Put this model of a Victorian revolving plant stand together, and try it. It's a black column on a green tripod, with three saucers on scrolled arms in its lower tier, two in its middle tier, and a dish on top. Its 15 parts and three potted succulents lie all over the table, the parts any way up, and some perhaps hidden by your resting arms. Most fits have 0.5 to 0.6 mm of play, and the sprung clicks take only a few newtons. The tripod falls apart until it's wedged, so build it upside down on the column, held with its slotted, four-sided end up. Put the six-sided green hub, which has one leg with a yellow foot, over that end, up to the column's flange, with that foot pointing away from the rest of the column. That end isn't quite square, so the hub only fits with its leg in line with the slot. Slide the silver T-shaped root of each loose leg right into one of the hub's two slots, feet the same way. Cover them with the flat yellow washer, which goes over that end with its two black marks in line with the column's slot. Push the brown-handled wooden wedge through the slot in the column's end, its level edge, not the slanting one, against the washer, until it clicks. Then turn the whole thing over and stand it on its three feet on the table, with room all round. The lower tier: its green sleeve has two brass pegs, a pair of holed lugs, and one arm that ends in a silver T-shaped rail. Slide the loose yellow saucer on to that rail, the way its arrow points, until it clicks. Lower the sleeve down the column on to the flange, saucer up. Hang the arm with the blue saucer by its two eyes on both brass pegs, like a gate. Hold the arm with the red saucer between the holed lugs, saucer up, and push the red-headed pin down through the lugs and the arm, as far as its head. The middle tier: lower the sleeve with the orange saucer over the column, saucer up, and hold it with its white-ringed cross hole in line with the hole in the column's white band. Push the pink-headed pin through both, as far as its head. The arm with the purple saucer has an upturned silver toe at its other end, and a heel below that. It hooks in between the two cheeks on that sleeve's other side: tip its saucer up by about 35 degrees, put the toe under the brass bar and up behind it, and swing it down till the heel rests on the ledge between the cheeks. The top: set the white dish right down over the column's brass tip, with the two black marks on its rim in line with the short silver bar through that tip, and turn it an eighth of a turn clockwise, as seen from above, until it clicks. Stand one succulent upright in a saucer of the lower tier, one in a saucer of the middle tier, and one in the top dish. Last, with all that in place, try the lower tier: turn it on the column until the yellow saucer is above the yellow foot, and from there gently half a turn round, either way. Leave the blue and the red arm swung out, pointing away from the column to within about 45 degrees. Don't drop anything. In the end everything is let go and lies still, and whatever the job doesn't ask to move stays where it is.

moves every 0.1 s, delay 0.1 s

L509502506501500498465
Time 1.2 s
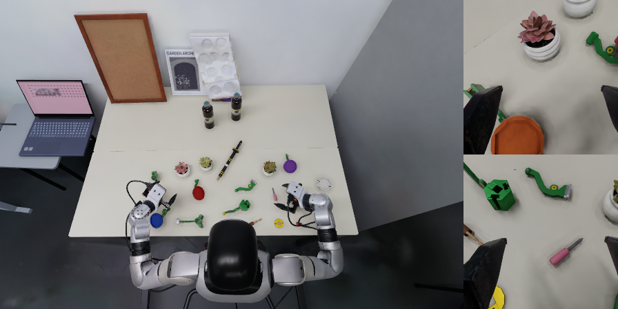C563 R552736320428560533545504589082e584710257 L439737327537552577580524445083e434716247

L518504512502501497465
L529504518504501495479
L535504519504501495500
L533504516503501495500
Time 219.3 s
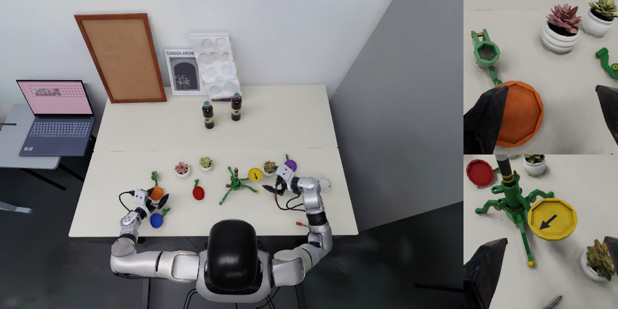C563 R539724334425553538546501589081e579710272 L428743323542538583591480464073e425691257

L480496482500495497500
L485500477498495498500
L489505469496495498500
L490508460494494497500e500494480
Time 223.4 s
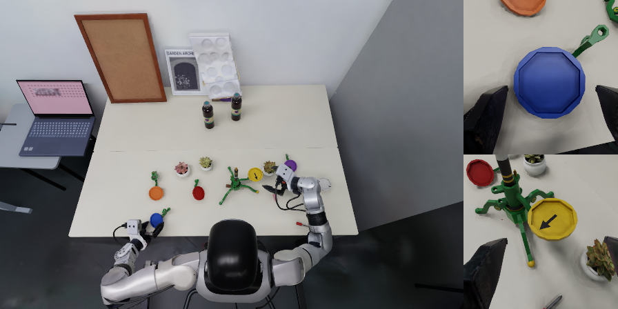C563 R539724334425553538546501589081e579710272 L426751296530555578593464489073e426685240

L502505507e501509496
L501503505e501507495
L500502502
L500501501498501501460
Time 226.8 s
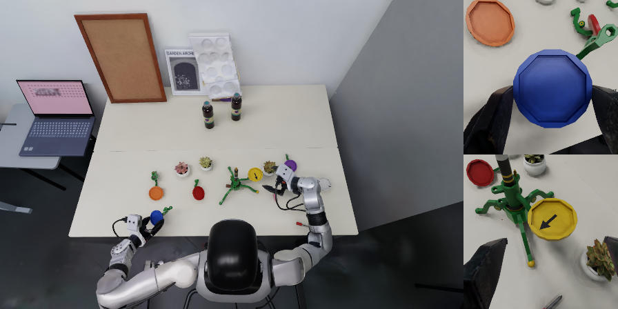C563 R539724334425553538546501589081e579710272 L433738298543549576590468470061e427679237

L527498505510520502490
L527503507509520502490
L527508513507520504490e495521512
L528512516505520504490e495523515
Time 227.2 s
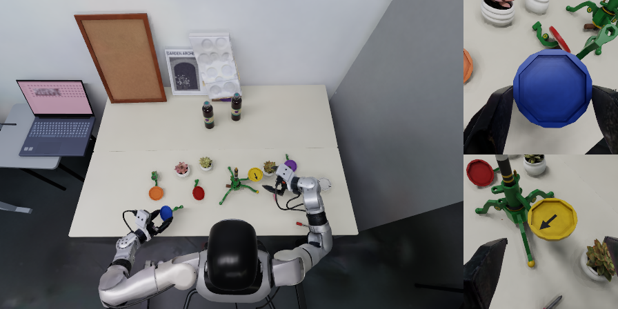C563 R539724334425553538546501589081e579710272 L442736302558538572581474448061e426683240

L528513520501519505490
L525513522498518506490
L518513515496514506490
L517505518496513507490
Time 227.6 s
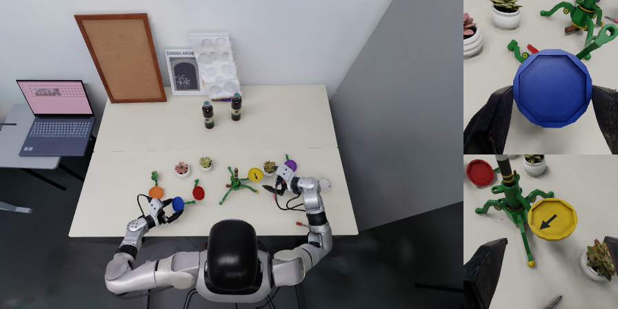C563 R539724334425553538546501589081e579710272 L453737312573536558567483427061e425691248

L518501520495513508490
L516498521495512508490
L516497522495512511490
L516498524494512514490
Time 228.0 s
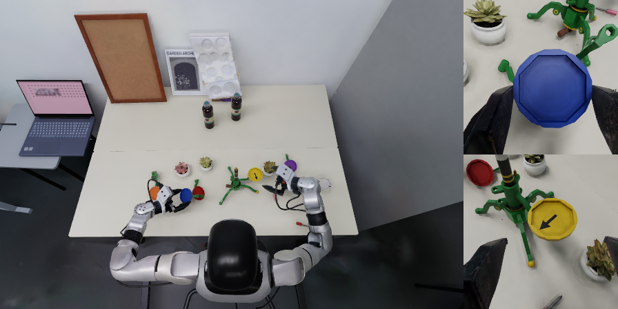C563 R539724334425553538546501589081e579710272 L459736319577542547557486419061e425694255

L510500518495508512490
L509503518495507514490
L512502523495508515490
L511498522498507513490
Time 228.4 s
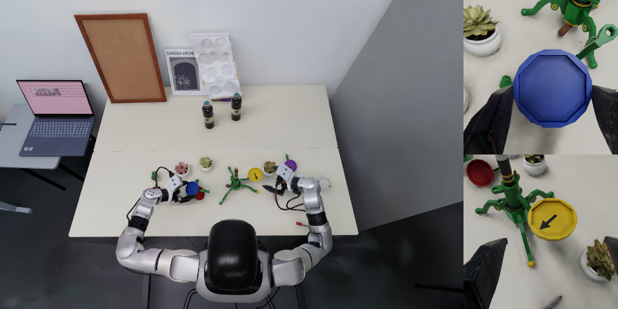C563 R539724334425553538546501589081e579710272 L467734329576555535546492412061e427697266

L508502520496505515490
L512500523496506516490
L513496524497505514490
L510497522497503515490
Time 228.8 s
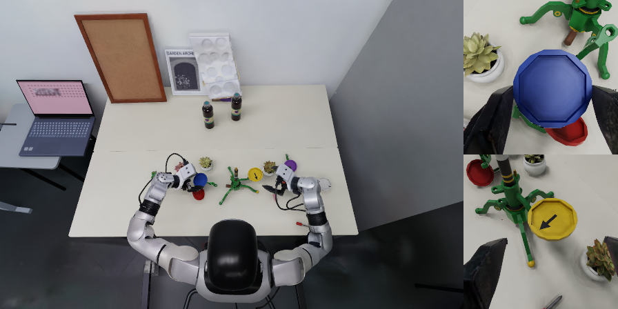C563 R539724334425553538546501589081e579710272 L474734335570566527540495408061e432698277

L512495521498503515490
L515492522499504514490
L504495515499501510490
L504494512500501509490
